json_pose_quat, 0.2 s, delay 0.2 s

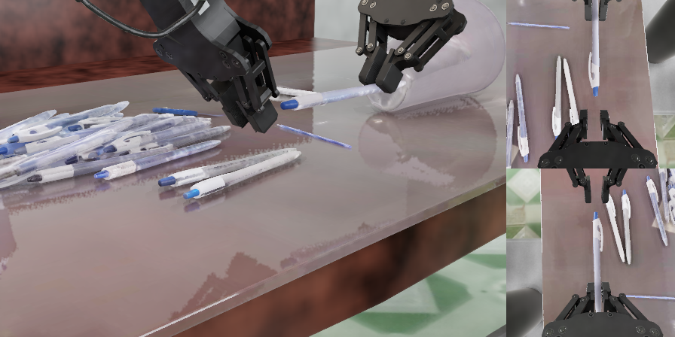R 215 86 69, 0 58 -82, 100 1 1, 9. L 215 215 60, 1 -57 -82, -100 -1 0, 16. Camera -132 496 160, 74 -60 -30, -63 -77 -1
{"right": {"position": [0.215, 0.086, 0.069], "rotation": [0.214, -0.669, -0.678, -0.216], "gripper": 0.009}, "left": {"position": [0.215, 0.215, 0.060], "rotation": [0.210, 0.679, -0.670, 0.213], "gripper": 0.016}}

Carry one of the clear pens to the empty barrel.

{"right": {"position": [0.214, 0.085, 0.068], "rotation": [0.212, -0.671, -0.677, -0.215], "gripper": 0.000}, "left": {"position": [0.213, 0.193, 0.059], "gripper": 0.015}}
